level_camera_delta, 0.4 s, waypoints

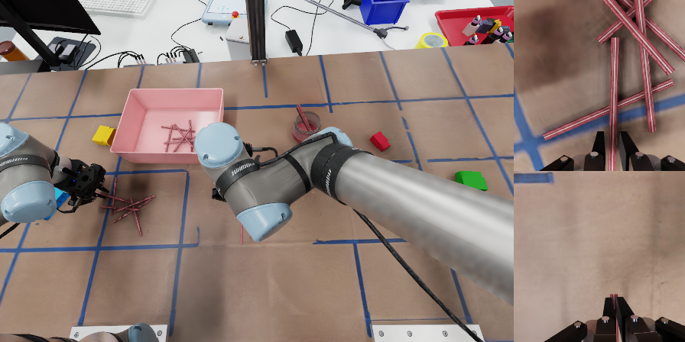R -79 641 198, 0 100 0, 100 0 3, 6. L -521 685 244, 0 100 0, -27 0 -96, 15. Camera 704, -5 91 41, 100 5 0

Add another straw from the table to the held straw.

R514484498500500500498 L499501499500501500501
